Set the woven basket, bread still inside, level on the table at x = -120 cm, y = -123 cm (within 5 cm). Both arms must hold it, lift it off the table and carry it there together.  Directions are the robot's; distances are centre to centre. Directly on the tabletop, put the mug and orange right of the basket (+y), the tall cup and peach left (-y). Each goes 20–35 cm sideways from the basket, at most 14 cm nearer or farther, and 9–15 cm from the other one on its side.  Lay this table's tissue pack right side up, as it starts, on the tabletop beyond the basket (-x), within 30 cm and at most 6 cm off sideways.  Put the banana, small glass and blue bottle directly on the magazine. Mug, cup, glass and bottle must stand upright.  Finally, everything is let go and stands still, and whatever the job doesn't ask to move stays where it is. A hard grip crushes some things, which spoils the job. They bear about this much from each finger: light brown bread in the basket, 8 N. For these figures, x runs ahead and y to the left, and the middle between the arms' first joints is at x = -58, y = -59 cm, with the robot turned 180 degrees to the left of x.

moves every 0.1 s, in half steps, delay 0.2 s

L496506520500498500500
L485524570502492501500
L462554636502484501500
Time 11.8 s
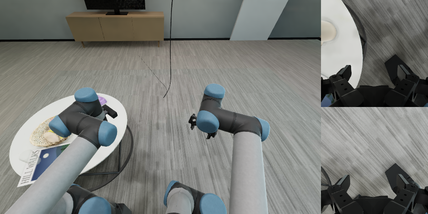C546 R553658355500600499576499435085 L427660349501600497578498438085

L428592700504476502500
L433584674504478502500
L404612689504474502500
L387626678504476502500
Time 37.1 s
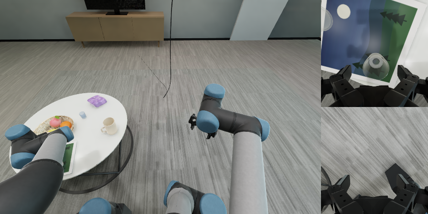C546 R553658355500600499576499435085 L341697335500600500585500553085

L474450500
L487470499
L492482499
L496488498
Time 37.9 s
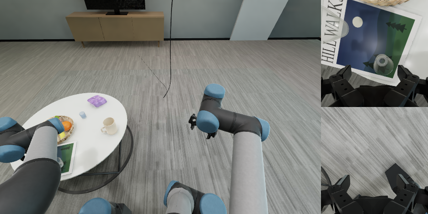C546 R553658355500600499576499435085 L336688335500600500585500553085

hold
hold
hold
hold
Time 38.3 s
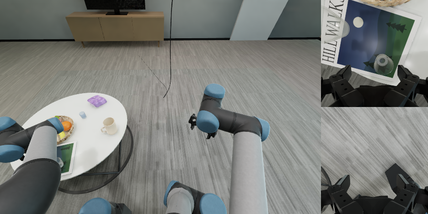C546 R553658355500600499576499435085 L335687335500600500585500553085

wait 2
L482502505504494502500
L435500515511484509500
L373498525521470516500
L316496527531458524500
L291496520534452528500
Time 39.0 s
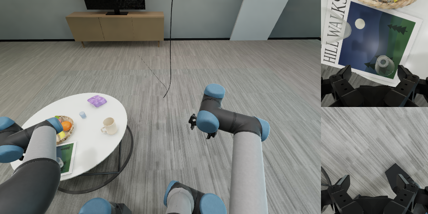C546 R553658355500600499576499435085 L331686336498600503583500556085

L310496511530458526500
L361498503521470518500
L413500499512480512500
L454502500507490505500
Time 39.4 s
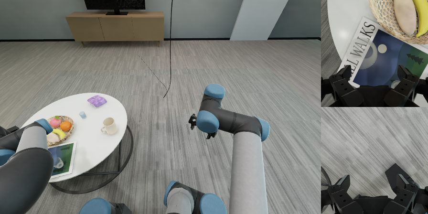C546 R553658355500600499576499435085 L308686339485598514571500570085

L478504499504494502500
L489504500
L496504500
L497504501
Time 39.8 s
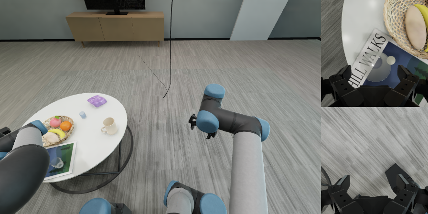C546 R553658355500600499576499435085 L303685339483597517568500573085

hold
hold
hold
hold
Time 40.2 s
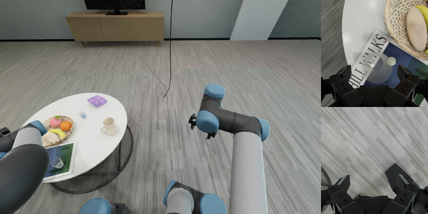C546 R553658355500600499576499435085 L302686339483597517568499574085

hold
L503508503
L505518509
L503530508
L504540506
L505546504
L504548502
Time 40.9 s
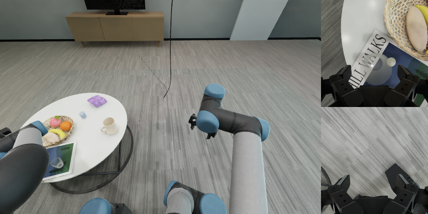C546 R553658355500600499576499435085 L303688339483597517568499574085

L504550502
L504550502
L504542500
L504532500
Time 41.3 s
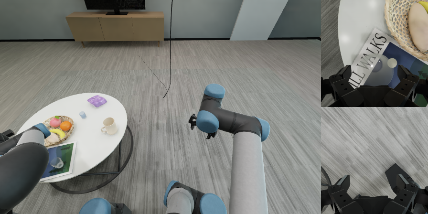C546 R553658355500600499576499435085 L303693340482597517568499574085

L504522500
L503516499
L503510499498502499460
L502508501498502499460
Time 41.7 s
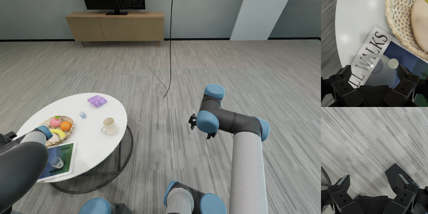C546 R553658355500600499576499435085 L303696340482597517568499574085

L503506499500502500460
L503504499
L503504499499500502460
L502502501500500500460
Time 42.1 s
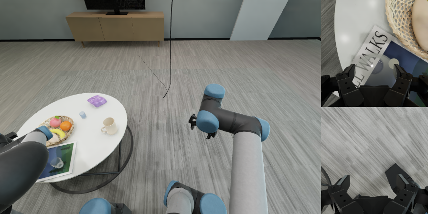C546 R553658355500600499576499435085 L303697340483597517568499573062

L502502501500500500460
L502500501500500500460
hold
hold
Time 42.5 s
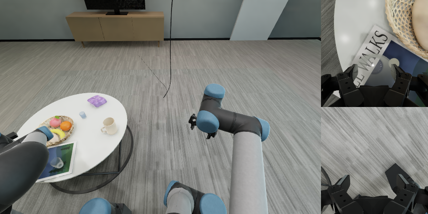C546 R553658355500600499576499435085 L303697340482597517568500573062

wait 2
L501476503
L500454504
L492422527
L482392551
L482402547
L486420537
L492446523
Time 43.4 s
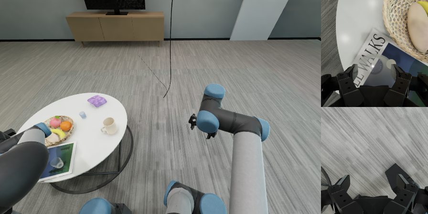C546 R553658355500600499576499435085 L302689343483597516568500573062

L494466513
L497478507
L498484504
L499488502
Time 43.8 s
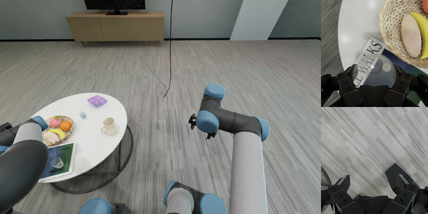C546 R553658355500600499576499435085 L301684346483597516568500573062

L499492502
L500496500
hold
hold
